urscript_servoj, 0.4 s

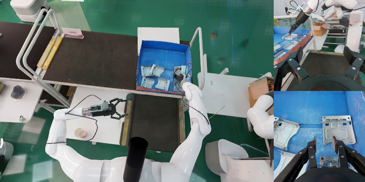R joints 105 -54 -54 55 -127 -63 103, 747 -361 351, 77 -2 -64, -2 -100 0, 39. L joints -64 35 24 -73 39 81 -7, 389 46 448, 19 -98 -9, -98 -19 -7, 95. Camera 66 -12 1343, 45 0 -89, 3 -100 2
servoj([1.8380, -0.9467, -0.9503, 0.9618, -2.2146, -1.1024, 1.7982]) # right
rq_move(151) # right
servoj([-1.1161, 0.6060, 0.4103, -1.2795, 0.6887, 1.4188, -0.1169]) # left
rq_move(0) # left

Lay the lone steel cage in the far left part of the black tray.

servoj([1.8340, -1.0683, -0.9438, 0.6390, -2.1671, -0.9533, 1.6112]) # right
rq_move(171) # right
